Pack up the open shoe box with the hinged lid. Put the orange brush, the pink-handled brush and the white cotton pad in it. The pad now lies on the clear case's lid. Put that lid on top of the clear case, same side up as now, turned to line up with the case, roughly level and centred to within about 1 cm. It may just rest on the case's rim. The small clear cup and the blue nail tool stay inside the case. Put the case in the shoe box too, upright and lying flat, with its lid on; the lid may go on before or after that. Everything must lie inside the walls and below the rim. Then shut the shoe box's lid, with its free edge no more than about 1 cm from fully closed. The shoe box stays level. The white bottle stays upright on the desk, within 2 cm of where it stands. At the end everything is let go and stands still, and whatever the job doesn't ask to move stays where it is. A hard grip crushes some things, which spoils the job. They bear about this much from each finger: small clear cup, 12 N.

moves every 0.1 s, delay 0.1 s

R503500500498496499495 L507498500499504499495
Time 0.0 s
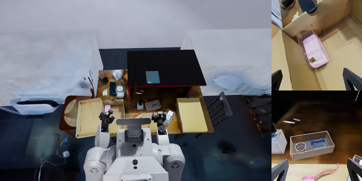C558 R556833392498535593600499503089e557824233 L433834388498561579586541471089e430828240

R508502500496493498495 L515497499498508497495
R514502500494488496490 L523494500498513497490e490501508
R519502500493485495490 L530491501498517496490e489502512
R520502500492482494490 L534490501497518496490
R522502500492482494492 L536490502496518496490
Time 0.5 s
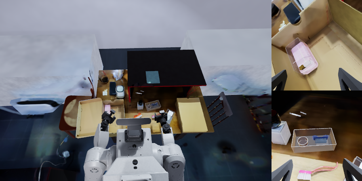C558 R560833392481544587597496524073e573823237 L445832389519564574580535450073e425828245

R521504500491481494495e571485516 L535491502496517497492
R523505499490480494500e573480519 L534492503496516498500e491504528
R524505499490479493500e575475522 L535496502495515499500e498505529
R526504500489478493500e577470526 L536496504495514499500
R528504500488478492500e578465530 L538497503494514499500
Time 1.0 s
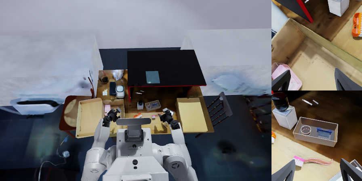C558 R567834392461556573586494550068e600816245 L463829390541569560563527427065e418829258

R529505499488477492500e577460533 L534498504494512501500
R530506499487477491500e575456536 L533500505494511502500e507504536
R531508499486478490500e572453540 L535500505493511503500e514505536
R532510500484479487500e568450543 L539501505493509502500
R531513500483479486500e565448547 L541500503493509502500
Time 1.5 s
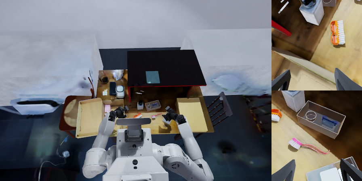C558 R574837391452570553571495571068e622804257 L481831391549577541545518413065e418830275

R532516500482481483500e559447550 L536501505493508504500
R534519500481483481500e553447553 L534502506493509504500e523501535
R534521500481486478500e546450554 L535502506493509504500e529501533
R534522502481489476500e537456554 L539502506494508503500
R533521503483493476500e527465552 L543508499492508503500
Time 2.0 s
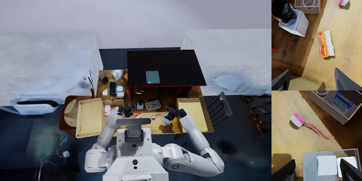C558 R580846390459587526554500584068e637791273 L498834392547585523530509405065e424830292

R531521505485495476500e518473549 L534510505493506505500
R525518504487497479500e511482541 L525519507494502506500e524498520
R522516504489498481500e506488535 L522524504494500506500e527501510
R517508506493499487500e504492525 L518518498495500502500
R512501507497500492500e502495515 L512518494496500502500
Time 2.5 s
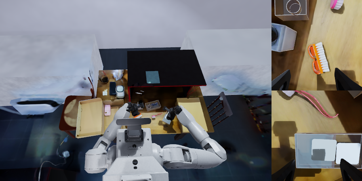C558 R586854389482598509549501587068e642784286 L510843395540591512525502403065e432829302

R509496507500500497500 L505518498498498503500
R506497503 L503521499498497503500e518504488
R504500500 L504517498498497502500e522505486
R503501499 L508513493498498500500
R503501499 L508511491497499500500
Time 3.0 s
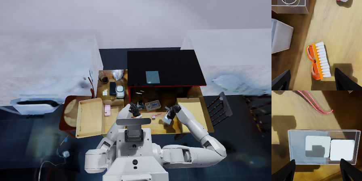C558 R588853392484598510549499587068e642783289 L510850396535593513530502405065e438830299

R502501499 L504510496
L503509498499499501500e522503487
L502508498499499501500e527504484
L508508493498499500500
L511508490
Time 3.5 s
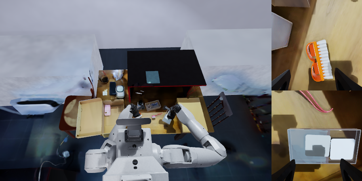C558 R588853391484598509549500587068e642783289 L509854396532594513532502405065e445831296

L505505496e512501493
L502502498e510501494
L504501498
L507500495
L505500496
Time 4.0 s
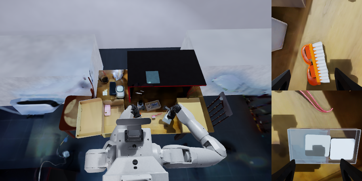C558 R589853391484598509549500587068e642783289 L509855396531594513532503405065e448831294

L504501496
L503501497
L502500498
hold
hold
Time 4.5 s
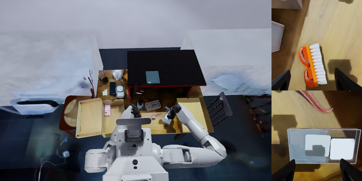C558 R589853391484598509549500587068e642784289 L510855395531594512532501405065e449832293

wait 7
R499509501500501499500 L499510501500499500500
R498517501499503498500 L497520503
R495525501499503498500 L497527501
R491527503499503499500 L496529500499499500500e515501486
R494522504 L499526499e517501487
R497516504 L503523498
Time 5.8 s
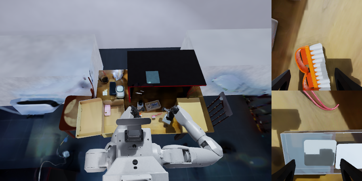C558 R587864391488599507553501585068e638788290 L508866396532594512533501406065e451832290

R498512503 L503513497
R500510502 L499505500
R500506502501501500495 L498501501500499501495
R501504502501501499495 L499500501500500501495
R500503502501500499495 L499500501501500500490
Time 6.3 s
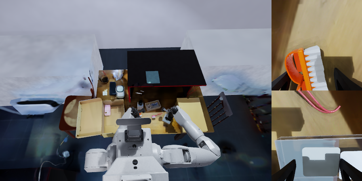C558 R587867392487599508553500585063e636791291 L509870395532594511533500406060e454832288

R501503501501500499495 L498500501501500500490
R501503501501500499495 L499501501500500501490
R501503500500500499495 L499500501500500500490
R501503500500500499495 L499500501500500500490
R501502500500500499495 L500500500500500500490
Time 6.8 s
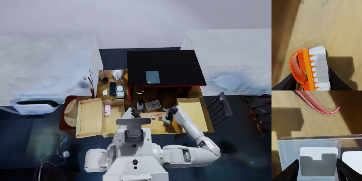C558 R587867392487599508553500585055e636791291 L509870395532594511533500406044e454832288

R501502500501500500495 L500500500500500500495
R501502500501500500495 L500500500500500500495
R502502500500500499495 L500500500500500500495
R501502500500500499495 L500500500500500500505
R501495500500500500509 L500492498
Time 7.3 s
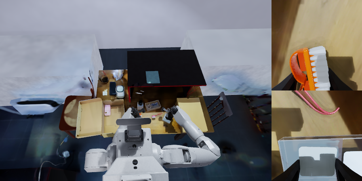C558 R587867392488599508553500585053e637791291 L509870395532594511533500406044e454832288

R501489500 L500483497
R503477503 L500472496
R503466505 L499466497
R503463507e508487503 L498469499e501499503
R504464510e507489504 L498474500e505499501
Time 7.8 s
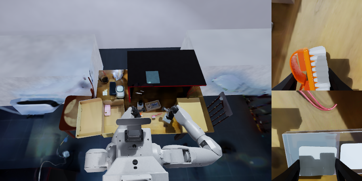C558 R589859393489599507553500585053e638788291 L509858393532594511533500405044e452832289

R500479505 L500486499
R496491499 L502494499
R496496498
R496497498
R495497498
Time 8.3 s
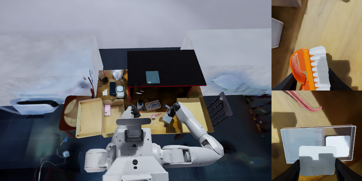C558 R590853395489599509554498584053e640785292 L509854393531594512533501406044e453832290

R496497499
R498498499
hold
hold
hold
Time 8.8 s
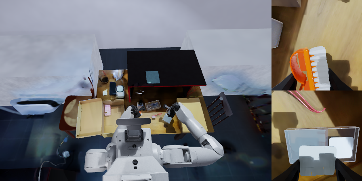C558 R589853395488599508553499585053e640785293 L509854393532594512533501406044e453832290

hold
R489497502500496501500 L496490497501502497500
R479495503501493503500 L491480495503504494500
R473492505502491504500 L486471493505506492500
R473492505501491504500 L481470492505507492500
R476493506501491504500 L482471491504507492500
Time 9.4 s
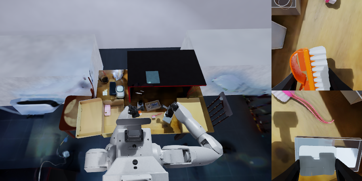C558 R581852394483598506544502590053e639786295 L506843391542589514526503403044e449832288

R474493506502491504500 L480472491504507492500
R473492506502491504500 L478473489503507493500e465500499
R475493504501492504500 L479477490502506494500e460499502
R471492506501490505500 L471482489501505496500
R467491506501488505500 L468482489501504497500
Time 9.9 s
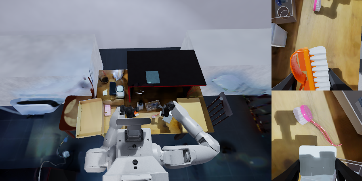C558 R568849395475597503529505596053e635789300 L496831385555583511515504401044e436832285

R463490507502487506500e485515515 L468485487500504497500e453495499
R463489508502488506500e483516515 L469491483498504498500e444492499
R461490507502488506500 L461496482496503500500e438489498
R461491507502487506500 L454498486496502502500e442487496
R462490508502487506500 L457501485495502503500
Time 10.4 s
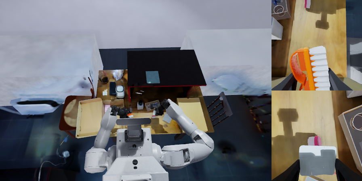C558 R549845395465593497506505600053e629795307 L482825377560580505509500400043e417829283

R463490508502488506500 L462504484494501503500
R463490508502488506500 L466504483494501502500e453483491
R463490507501487506500 L466503482494502502500e447479491
R462490507501487506500 L459505483494502503500e445475490
R463490508502488506500 L457507484495501504500
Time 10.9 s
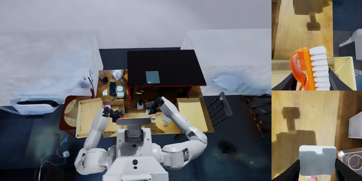C558 R531841396456589489483504598053e620799316 L466826368559581494505489401043e398822279

R462490507502488506500 L462514485495501505500
R462491506501487506500e483501526 L471520483495502504500e462476486
R462491506501488506500e483498527 L480528485495502504500e462475490
R464488509502488506500 L479536489497501507500e465476493
R464488510502489506500 L484539494498501508500
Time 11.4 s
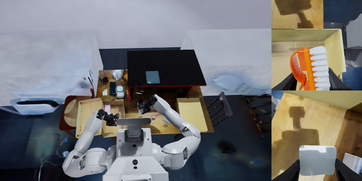C558 R513838397451585479461500592053e610801327 L454836361553584487504482402043e382814273

R462490508502490505500 L494538496499501507500
R460492505501492505500e479498524 L501538497500501506500e490492504
R460492505501493504500e480496525 L501536499500501505500e488491507
R462492509503495503500 L497535499500501506500
R464490513504497503500 L494533505502500507500
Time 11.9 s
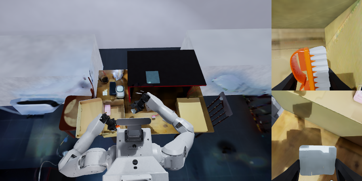C558 R495834397449581472448497586053e599802336 L454855359544588484504480402043e377810273

R461493509503498502500 L499530502501501503500
R460497507503499501500 L502527499e501501502
R459497507503502501500e477498517 L501518502e499499503
R460497507503504500500e478498516 L497512501
R462495509503505499500 L496505503500499501515
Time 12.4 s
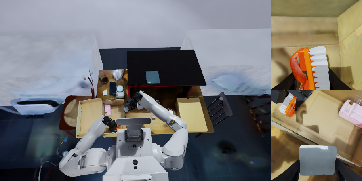C558 R476833399448582476448492585053e587803343 L454867358542590484503481402043e378811273

R462495511504507499500 L497501502500499501515
R460496510504507499500 L499500502501500501510
R460499506503507498500 L499500502
R460502507503508498500 L496489502
R461503508504508498500 L494478503
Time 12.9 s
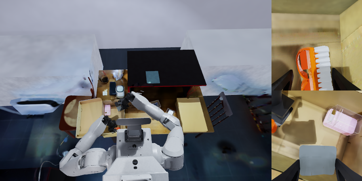C558 R458832403448584487460489591053e574804347 L454866359541590484504481402057e377810274

R468508507503506498500 L491468503e481483508
R474513505502505498500 L490463504e478480510
R481515505502504499500 L488465504
R487519504502503499500 L487466504501499500500
R492523503501502498500 L487466502
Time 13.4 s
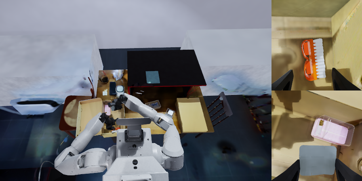C558 R446837405448586496467485593053e563806348 L449850361541590486505482402057e370803276

R494527502501502498500 L485465502501499499500e478476504
R496518501 L489480501e481480504
R496519501 L483482503502498500500
R497525502500500499500 L478478506503496498500
R498525502 L480479503502496497500
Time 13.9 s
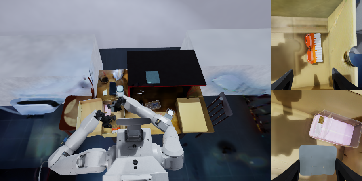C558 R444847406450587497469485594053e560808346 L443835363545588490508484402057e362795276

R499530500500501498500 L476487500502496498500
R498534501501501498500 L475488501503495496500e484480480
R498534501 L469490502503493495500e486481474
R499531499 L465494501503493496500
R500521500 L465498502504492495500
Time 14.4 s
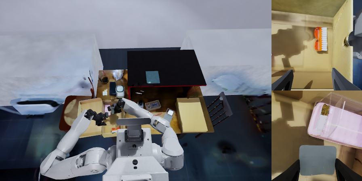C558 R444862406452588497469486594053e557810343 L428826366551586502517492402057e357788266

R500514501 L467501501503491493500
R500506501501500500514 L465503501503490493500
R498502501501500500514 L465503502503490493500
R499501501501500500509 L467503502503491493500
L469503503504492492500
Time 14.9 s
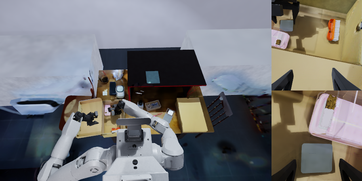C558 R444866406452588497469486594065e556811342 L411825368559579516531496405057e360789253

R500492502 L468502504504491492500
R500484501 L467501505504490493500
R501472501 L467500506504491493500
R502466502500499501500 L470500506504492494500
R504474505 L480501504503494496500
